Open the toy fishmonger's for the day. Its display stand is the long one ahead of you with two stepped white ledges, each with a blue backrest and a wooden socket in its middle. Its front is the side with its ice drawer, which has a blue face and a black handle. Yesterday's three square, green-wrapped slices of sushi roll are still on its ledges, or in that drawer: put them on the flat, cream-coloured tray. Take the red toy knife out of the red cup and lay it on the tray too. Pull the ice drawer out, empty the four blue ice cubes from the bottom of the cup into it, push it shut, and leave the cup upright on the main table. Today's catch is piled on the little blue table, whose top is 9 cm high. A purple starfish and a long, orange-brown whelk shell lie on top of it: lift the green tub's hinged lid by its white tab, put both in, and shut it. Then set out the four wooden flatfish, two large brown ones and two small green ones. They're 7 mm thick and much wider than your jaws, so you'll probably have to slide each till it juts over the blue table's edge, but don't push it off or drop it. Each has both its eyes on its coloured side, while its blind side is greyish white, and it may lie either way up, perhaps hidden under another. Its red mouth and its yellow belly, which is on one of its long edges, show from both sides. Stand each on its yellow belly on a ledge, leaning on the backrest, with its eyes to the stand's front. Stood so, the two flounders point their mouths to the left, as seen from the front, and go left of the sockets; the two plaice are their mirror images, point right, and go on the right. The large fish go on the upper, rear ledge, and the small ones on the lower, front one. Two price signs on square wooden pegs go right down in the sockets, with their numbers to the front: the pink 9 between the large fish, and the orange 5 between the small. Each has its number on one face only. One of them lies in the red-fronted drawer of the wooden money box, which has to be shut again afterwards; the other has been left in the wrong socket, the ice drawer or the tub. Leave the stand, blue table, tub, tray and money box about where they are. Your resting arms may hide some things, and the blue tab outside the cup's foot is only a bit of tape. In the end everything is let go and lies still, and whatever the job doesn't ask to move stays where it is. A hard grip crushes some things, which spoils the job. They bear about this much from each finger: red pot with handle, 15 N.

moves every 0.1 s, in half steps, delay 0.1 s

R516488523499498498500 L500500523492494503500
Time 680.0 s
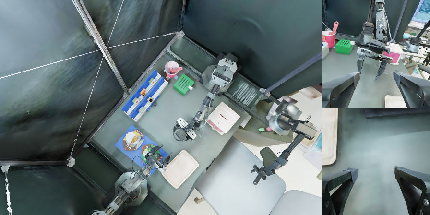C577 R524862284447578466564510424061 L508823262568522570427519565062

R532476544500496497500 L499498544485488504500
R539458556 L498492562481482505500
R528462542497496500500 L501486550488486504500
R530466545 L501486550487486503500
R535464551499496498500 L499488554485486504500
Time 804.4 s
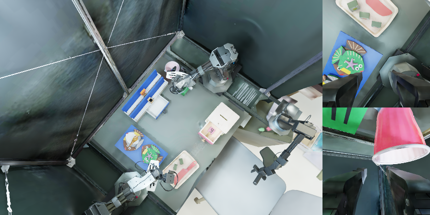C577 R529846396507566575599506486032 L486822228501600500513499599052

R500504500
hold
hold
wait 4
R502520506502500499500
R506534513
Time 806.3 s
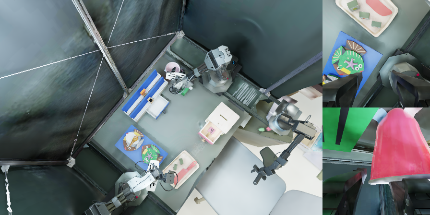C577 R528856399507565576599506485032 L486822228501600500513499599052

R504498502
R504498502
R504498502
hold
R504498502
R506498501
R507500502
R504500502
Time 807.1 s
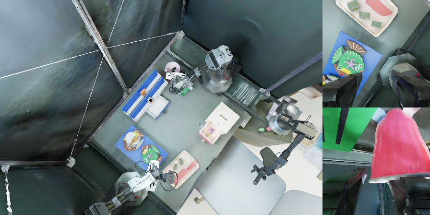C577 R528855399507566575599506486032 L486822228501600500513499599052

R507502502
R507502502
R507502502
R504502502
R505502503
R504502502
R507502502
R504502502
R507502502
R504502502
R507502502
R504502502
R504502502
R507502502
R507502502
R504502502
R504500502502500499495
R504502502502500499495
R504502502502500499491
R505502503502500499491
R505502503502500499491
R505502503502500499491
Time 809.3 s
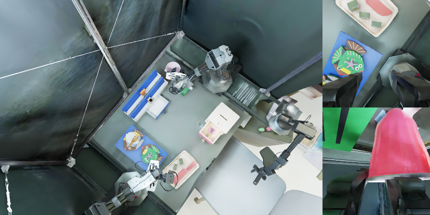C577 R528855399507566575599506486020 L486822228501600500513499599052

R505502503502500499493
R505502503
R507502502
R507502502
R505502503
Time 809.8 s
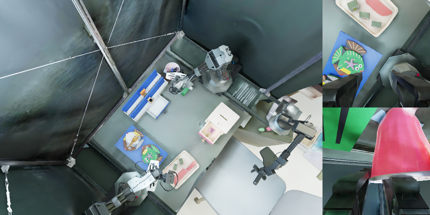C577 R528855399507566575599506486012 L486822228501600500513499599052

R507502502
R504502502
R505502503
R505502503
R504502502
R504502502502500499495
R505500503502500499495
R505502503
R507502502
R507502502
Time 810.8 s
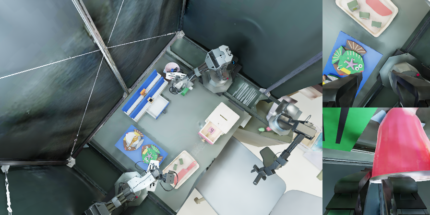C577 R528855399507566575599506486009 L486822228501600500513499599052

R507502502
R504502502
R505502503
R504502502
R504502502
R504502502
R504502502
R504502502
R506502501502500499495
R507502502502500499495
R504500502500500500495
R504502502499500498506
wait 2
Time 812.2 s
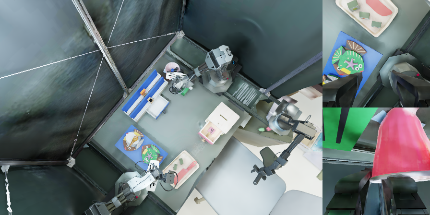C577 R528855399507565575599506486008 L486822228501600500513499599052

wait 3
R499476498
R496450498501500502500
R496434498
R492428496
R489416489498500504500
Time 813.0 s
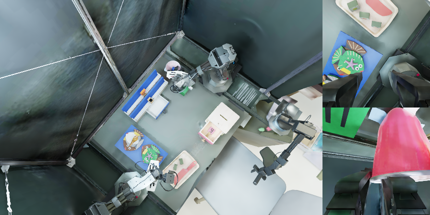C577 R530848399508565576599505486008 L486822228501600500513499599052

R487406480495498504500
R482400464492496506500
R479400450489494509500
R472408433485492510500
R471416424481490508500
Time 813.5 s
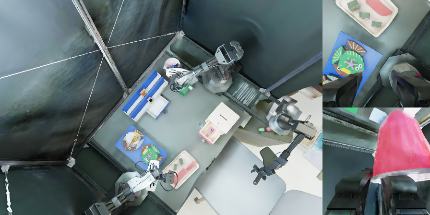C577 R528832395506568573599505488007 L486822228501600500513499599052

R468436418481488508500
R467450416481490505500
R470466430484492505500
R471472428484492505500
R469474422482490506500
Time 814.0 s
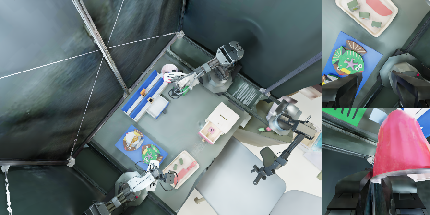C577 R522819378499578563600506494007 L486822228501600500513499599052

R473476427484490505500
R471482424484488505500
R468484418479488506500
R472486423482490506500
R472488420481490508500
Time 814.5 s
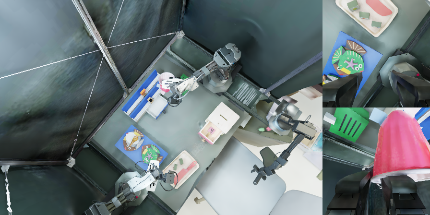C577 R517816364493585552600508500007 L486822228501600500513499599052

R469492415478488507500
R471494421481490508500
R471498418481490508500
R470500414478490507500
R472502423481492508500
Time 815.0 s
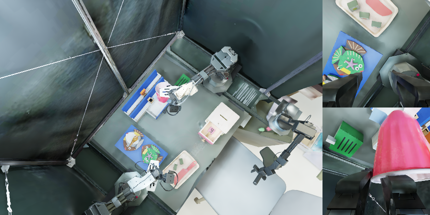C577 R512816348487591540599511506007 L486822228501600500513499599052

R474504421479492509500
R473508414478490507500
R477506422479492506500
R477512422479492506500
R474518419479492509500
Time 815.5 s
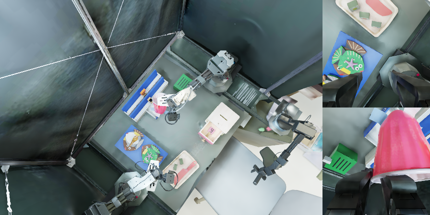C577 R508819334483595527598515511007 L486822228501600500513499599052

R476518425481492508500
R480526426481492508500
R480536429481492505500
R484534434484494505500
R487544441485494504500
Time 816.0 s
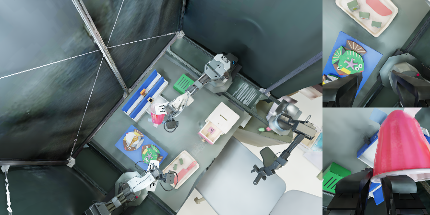C577 R503827321479597515597519515007 L486822228501600500513499599052

R489548447485496504500
R491552453487496503500
R495534468491498502500
R499528476494498502500
R500526477
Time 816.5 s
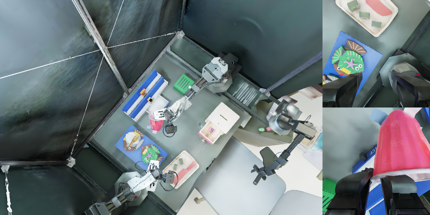C577 R501837313477597507596521517007 L486822228501600500513499599052

R501526479
R500522480
R501518482494500502500
R500516484
R499512486
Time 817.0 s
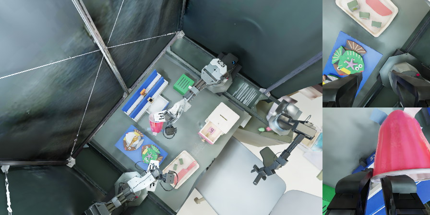C577 R501843311477597506596522517007 L486822228501600500513499599052

R499512486
R499514486
R500508487
R500502487
R501498489
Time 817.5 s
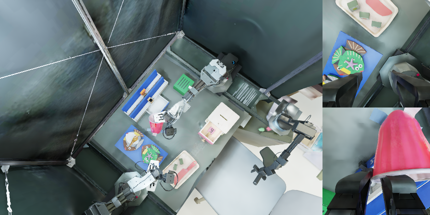C577 R501846311477597505596522517007 L486822228501600500513499599052

R501498489
R503496488
R501496489
R501494489
R501496489
R499498493
R498496494
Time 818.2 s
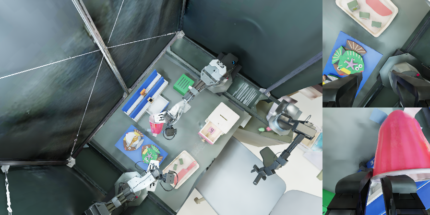C577 R501846310477597505596522517007 L486822228501600500513499599052

R498498494
R498496494
R498498494
R498496494
R499496496
R498494494
R498496497
R498496497
R498494497
R498494497
R498496497
R498494497
R498494497
R498494497
R498494497
R498496497
R494496505486498501500
R487494516472498499500
R487498526463500501500
R485498532460506504500
